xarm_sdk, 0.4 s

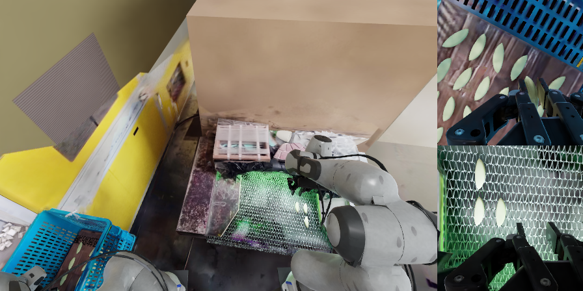R 379 -331 143, -23 11 -97, 14 99 8, 32. L -27 785 16, -10 -6 -99, -29 96 -3, 18. Camera -77 33 1129, 62 1 -79, -2 -100 -3
right.set_servo_cartesian([379.2, -330.8, 142.5, 175.0, -13.9, 173.0])
right.set_gripper_position(308)
left.set_servo_cartesian([-27.5, 785.4, 16.0, -178.2, -6.3, -163.6])
left.set_gripper_position(174)

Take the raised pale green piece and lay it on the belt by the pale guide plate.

right.set_servo_cartesian([379.2, -330.6, 142.5, 175.0, -13.9, 173.0])
right.set_gripper_position(304)
left.set_servo_cartesian([-1.7, 763.1, 61.8, -177.9, -1.9, -169.9])
left.set_gripper_position(0)
